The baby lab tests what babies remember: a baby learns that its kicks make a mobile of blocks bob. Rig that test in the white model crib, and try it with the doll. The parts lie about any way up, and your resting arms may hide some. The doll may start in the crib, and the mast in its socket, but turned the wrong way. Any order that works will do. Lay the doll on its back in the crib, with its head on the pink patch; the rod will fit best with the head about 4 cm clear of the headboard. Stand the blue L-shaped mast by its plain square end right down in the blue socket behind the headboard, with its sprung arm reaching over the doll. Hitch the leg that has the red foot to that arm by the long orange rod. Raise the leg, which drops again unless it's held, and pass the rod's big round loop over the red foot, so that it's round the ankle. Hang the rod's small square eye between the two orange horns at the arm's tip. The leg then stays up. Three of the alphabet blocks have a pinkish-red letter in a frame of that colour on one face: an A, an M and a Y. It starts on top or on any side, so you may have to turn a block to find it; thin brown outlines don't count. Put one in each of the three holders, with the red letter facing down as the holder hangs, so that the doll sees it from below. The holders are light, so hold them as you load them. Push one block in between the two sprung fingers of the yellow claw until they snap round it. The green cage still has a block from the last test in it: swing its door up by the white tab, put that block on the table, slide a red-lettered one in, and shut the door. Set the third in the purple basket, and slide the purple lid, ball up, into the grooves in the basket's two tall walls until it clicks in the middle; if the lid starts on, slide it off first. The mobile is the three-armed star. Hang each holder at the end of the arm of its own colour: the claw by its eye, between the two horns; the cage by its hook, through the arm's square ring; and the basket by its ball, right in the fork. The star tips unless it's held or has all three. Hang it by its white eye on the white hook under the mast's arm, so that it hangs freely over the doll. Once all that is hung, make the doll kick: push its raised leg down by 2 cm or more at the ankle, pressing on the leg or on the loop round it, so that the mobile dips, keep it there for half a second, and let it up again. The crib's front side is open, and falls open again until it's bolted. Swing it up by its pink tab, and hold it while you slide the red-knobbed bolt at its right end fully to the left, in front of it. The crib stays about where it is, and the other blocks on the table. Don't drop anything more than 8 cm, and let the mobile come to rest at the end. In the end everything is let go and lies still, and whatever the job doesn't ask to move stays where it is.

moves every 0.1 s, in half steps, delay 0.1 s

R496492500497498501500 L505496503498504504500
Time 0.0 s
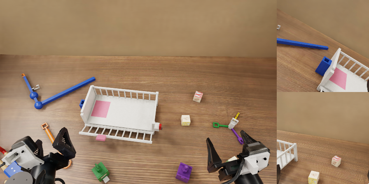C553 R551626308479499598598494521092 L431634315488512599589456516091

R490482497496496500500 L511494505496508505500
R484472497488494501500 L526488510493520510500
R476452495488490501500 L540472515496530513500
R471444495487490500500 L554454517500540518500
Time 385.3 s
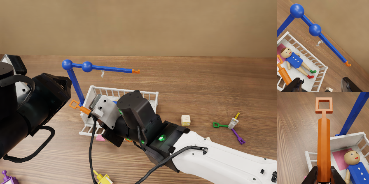C553 R467625324424545546542481589013 L455586320516547587569432524037

R521394512527464509490 L515552496486482473500
R513384515530464512490 L514552498487482476500
R504394506527472513490 L507544499490484484500
R501406503523472511490 L506542501491486487500
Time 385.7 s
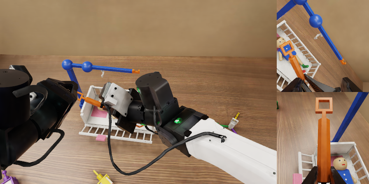C553 R471617329417540539531474591013 L458589319517548586557424531037

R501416503520474510490 L505542503491486487500
R504416511520476510490 L508544502491488487500
R501426512518478509490 L508544502492490489500
R497448505513484506490 L504540502492492494500
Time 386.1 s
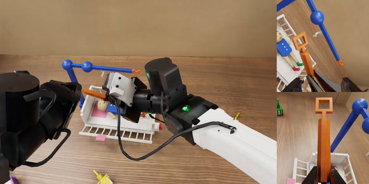C553 R473608330412535533522468592013 L460591320517547587548419534037

R496466500509486504490 L504540502494492495500
R498476495505486503490 L507540503494494495500
R501478498505488503490 L507544503492494494500
R500474500505490503490 L509540504493492492500
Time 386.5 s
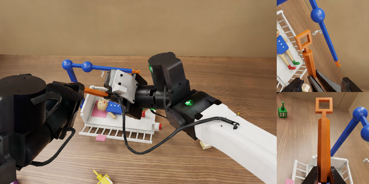C553 R473609330411535529518468593013 L461592321517546587543417535037

R497472501505494504490 L510540507494492490500
R496470503505496504490 L508538506495494493500
R496470505505496504490 L503540504492494498500
R496470505505496504490 L502538501492496503500
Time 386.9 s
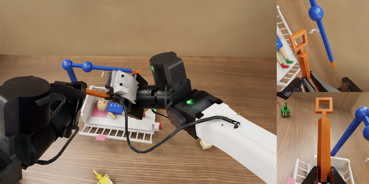C553 R473609329411535528516468593013 L463592322518544588536414536037

R496470505505496504490 L500538500491498505500
R498476504 L501536498493498505500
R499488502 L501536498493500505500
L498528499495500506500
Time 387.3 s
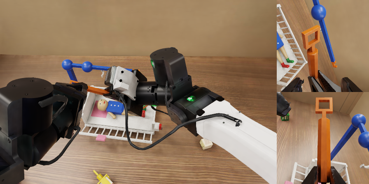C553 R473605330410533527516466593013 L463595322517546587536415538037

L498516499
L498506499
L500504500
hold
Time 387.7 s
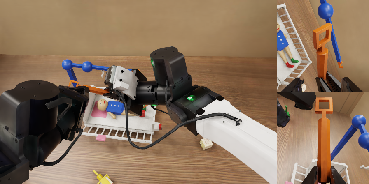C553 R472605330409533527515466593013 L463596322516547587537416539037

hold
hold
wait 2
L503516512496498503500
L505528522496496505500
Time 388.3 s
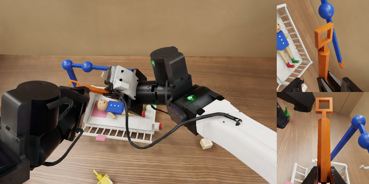C553 R473605330409533527515466593013 L463597322516547587537416539037

L504524520497498505500
L501520525498496504500
L500510527
L498500523
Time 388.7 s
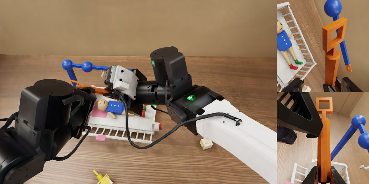C553 R473605330409533527515466593013 L465601326514549586539418541037

L495504520502498501500
L498504519
L498506519
L500504513
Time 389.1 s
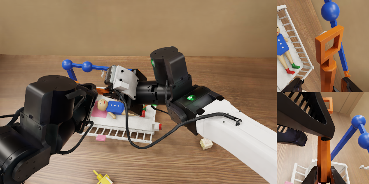C553 R473605330409533527515466593013 L465602329512549587538417541037

L502502514503502499500
L504500515
L503502517
L502504510
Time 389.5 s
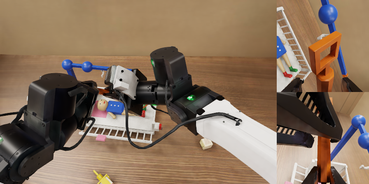C553 R473605330409533527515466593013 L465602331512547587538417540037

L502500505
L501496503
L501496503
L501496503
L501496503
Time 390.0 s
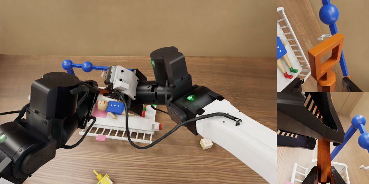C553 R473605330409533527515466593013 L465603332512548587539417540037

L501496503
L501496503
hold
hold
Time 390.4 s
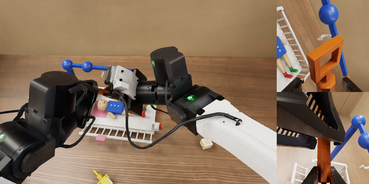C553 R473605330409533527515466593013 L465603332513548587539417540037

hold
L500496500503500499469
L500496500503500499469
L498500499501500498486
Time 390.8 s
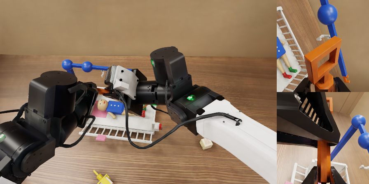C553 R473605330409533527515466593013 L465602332513547587538416539013

L498502499500500500493
L499502497500500500493
L498502499500500500493
hold
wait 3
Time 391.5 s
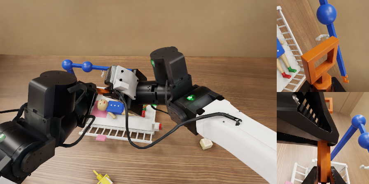C553 R473605330410533527515466593013 L465602332514547587538416539013

R500500500500502500521
R500500500500502500521
R500500500500502500515
hold
R512492494
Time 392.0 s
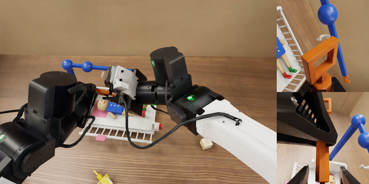C553 R473605330410533527516466593033 L465603332514547587538416539013

R525484490504502502500
R534482485
R539482479
R532492475
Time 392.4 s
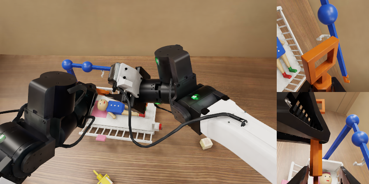C553 R476602331410531531519464592033 L465603332514547587538416539013

R525502476496494498500
R521506475496494498500
R520502477498494499500
R514500476500494500500
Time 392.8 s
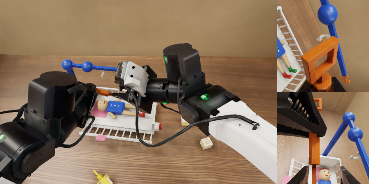C553 R479602330411533531519465592033 L465603332514547587538416539013

R517502475500492500500
R518506476498492499500
R521506475496494498500
R514504476498494499500
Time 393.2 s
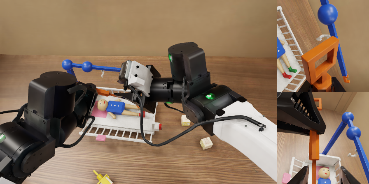C553 R482601330411533530519466592033 L465603332514547587538416539013

R507504477500494500500
R506508478500494500500
R506510478498494499500
R505506480497494501500
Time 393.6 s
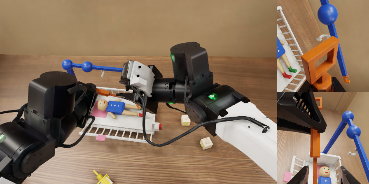C553 R482601329411533530518466592033 L465603332514547587538416539013

R505504480499494502500
R503504484
R503504490
R500502496
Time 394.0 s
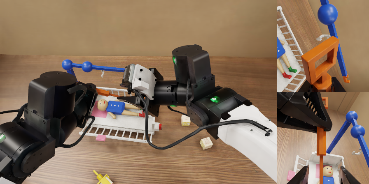C553 R483602327410533528516466593033 L465603332514547587538416539013

hold
hold
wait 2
R509484513504506497494 L501506489
R518472527506512496494 L501512480498498499490
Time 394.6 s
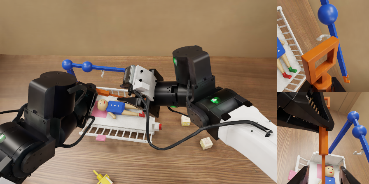C553 R483602327410533527516467593031 L465602332514547587538416539013

R535468551506522492500 L494532466493492501490
R547462572511532487500 L491556458488486503490
R537472560510528489500 L487550472490486502490
R538500563506526483500 L484554479489480504490
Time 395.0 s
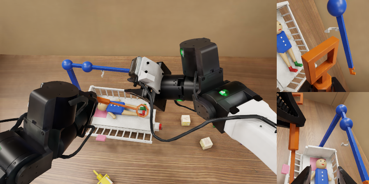C553 R489598333415536537524464590028 L465606326513550585538418542013

R545524568500528478500 L485562477488476506490
R546528571499528475500 L485568475488476507490
R546542571498526472500 L484568483489472508490
R546552567497524470500 L484568488491468509490
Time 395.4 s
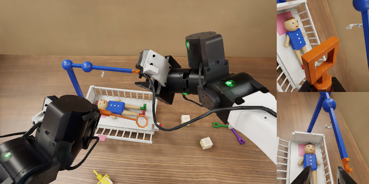C553 R496603339423546545530464588028 L465614322506556583537422550013

R546554565496522471500 L485570490492470512490
R546562560495520469500 L487570498494468513490
R545566558493518468500 L488564506497468514490
R542564551493514468500 L492562507499468515490
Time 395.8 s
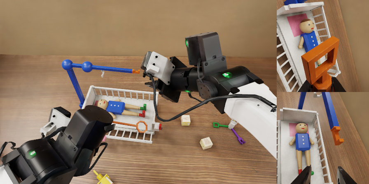C553 R504615346437561548532464588028 L466625321492560580535427559013

R545566549493512468500 L494552513502470514490
R549568546493512468500 L496542518507472512490
R544562542492510470500 L497530521509474509490
R539570534491506469500 L498522523512478508490
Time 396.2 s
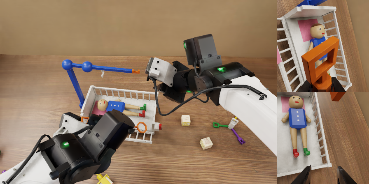C553 R510624350447571546531465588028 L467631323482560578533429562013

R534576530488502470500 L500516527513480506490
R532574525487500472500 L500510527513482506490
R525580517484496472500 L504508529512484508490
R517582511484492474500 L507502532513486506490
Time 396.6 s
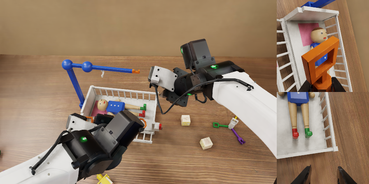C553 R514636350456581539525469592028 L467635327475557578531428563013

R510560512488492479500 L507494528512488503490
R497548516488492483500 L505490527512490503490
R484534523486490487500 L505490531513490502490
R469526523484492488500 L506494534512492503490
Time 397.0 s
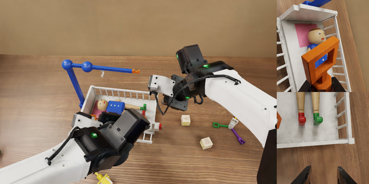C553 R515644351461587530519476595028 L470636330473555579530427561013

R455524518482492491500 L502498532509492504490
R448518506481494493500 L499496530506492505490
R452514499481498493500 L499494530506494505490
R465512499485500495500 L497492525506494505490
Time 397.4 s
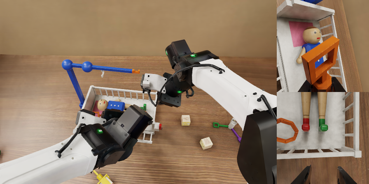C553 R509646351463591518514487598028 L470637334472554579528425561013

R470512501487502494500 L498494521505496504490
R474514499486502493500 L498494521505496504490
R474516499487502494500 L498494521505496504490
R478518496487502494500 L499496520505498504490
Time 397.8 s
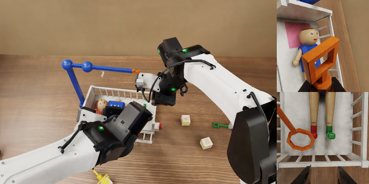C553 R506645350464592513514492599027 L470637335471553579528425560013

R481518493487504494500 L500496518505498504490
R481518493487504494500 L500498518
R479518492487502494500 L500500518
R484518497489502495500 L499498515
